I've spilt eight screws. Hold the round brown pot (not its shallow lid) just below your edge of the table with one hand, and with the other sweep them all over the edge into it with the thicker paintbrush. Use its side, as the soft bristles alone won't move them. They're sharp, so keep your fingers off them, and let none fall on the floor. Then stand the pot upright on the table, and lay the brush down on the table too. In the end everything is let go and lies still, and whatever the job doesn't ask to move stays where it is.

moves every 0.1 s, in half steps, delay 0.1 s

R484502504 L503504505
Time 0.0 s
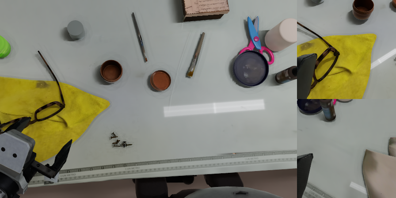C581 R633639256457558569587506550082e628631193 L467643254541559569588496452082e472635192

R469506509502498500500 L508506508502498500500
R429512520504492501500 L518514521504496499500
R398518529506488501500e498524501 L530520530504496499500e503510497
R373526533504484501500e501532515 L541530543506494499500e501520502
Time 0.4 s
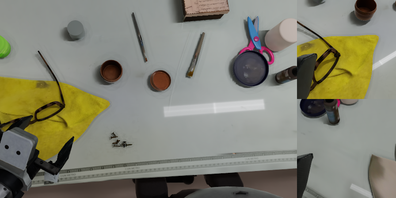C581 R626640258456556570586505551082e628633194 L468644256539558571589496455082e472637192

R364528533503484503500 L550534549507492498500
R362530532503484503500 L557538555509492496500
R363536528499484504500 L558544556507492498500
R362542524497484503500 L558548556506492499500
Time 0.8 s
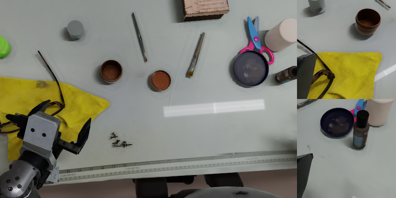C581 R604643266450551570582502558082e629639200 L475650265535553577592498460082e473642195

R363544522496484501500e509486546 L558548556504492499500
R361544521496484501500e513458540 L554544550504492499500
R359534529501484506500 L551540545504492499500
R369524530503486511500 L543534535504494501500
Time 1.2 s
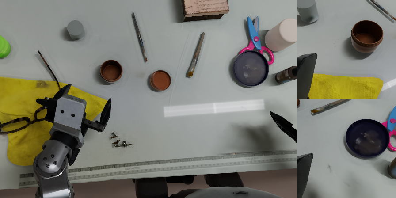C581 R581649271445552565576499565082e630639211 L484657275530549582594499467082e474651200

R385530523498490508500 L538528530
R421532513495494505500e483496576 L528518521502500500500
R448532504491496502500e485506554 L521510515
R477524501494500501500 L513504507
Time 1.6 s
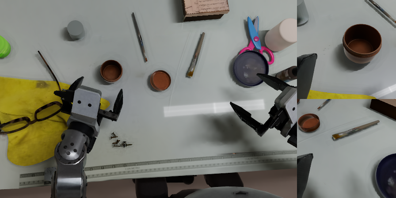C581 R562652276438548562571499571082e629636226 L489662280528548583595498469082e476656204

R489506502 L507498506
L505494503
R499494504 L505494503
R499494504 L503494503
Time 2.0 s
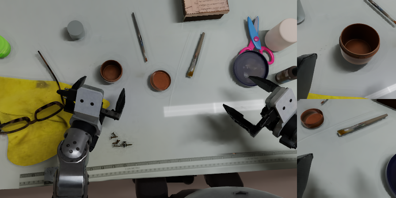C581 R560654275438549561571502571082e628637228 L490663280528548583595498469082e476656205

R497494503 L503494503
R498496501 L504496501
R500496502 L504496501
hold
hold
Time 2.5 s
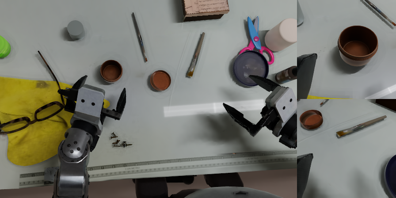C581 R560654276438549562571501570082e628637229 L490662280529548583595498468082e476656205

hold
hold
R494504509498508500460 L501504506
R486510517497514497460 L503506511
R469528536488532497471 L505514522
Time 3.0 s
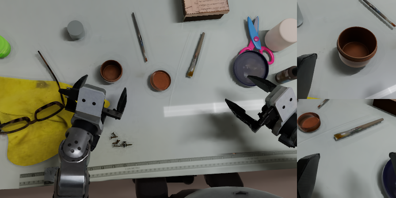C581 R559653277440547564573499569058e626638231 L491662281529547583595499468082e477657205

R463548551481548493490 L505524530
R455560557478558490500 L505532530
R462568563475562486500 L506536526
R467562560479560487500 L505536522
